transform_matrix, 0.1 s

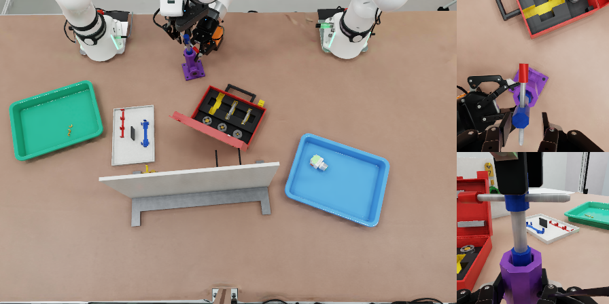R 111 -126 90, 83 -47 -29, -49 -87 0, 45. L 113 -135 203, 1 -1 -100, 67 -74 1, 42. Camera 850 35 1043, -33 -1 -94, 0 100 -1
right matrix: 0.254 -0.493 0.832 0.111 -0.143 -0.870 -0.471 -0.126 0.957 0.000 -0.291 0.090; gripper: 0.045
left matrix: 0.743 0.670 0.005 0.113 0.670 -0.743 -0.015 -0.135 -0.006 0.014 -1.000 0.203; gripper: 0.042

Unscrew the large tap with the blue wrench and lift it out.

right matrix: 0.254 -0.493 0.832 0.111 -0.143 -0.870 -0.471 -0.126 0.957 0.000 -0.292 0.090; gripper: 0.005
left matrix: 0.930 0.368 0.002 0.113 0.368 -0.930 0.002 -0.127 0.003 -0.001 -1.000 0.217
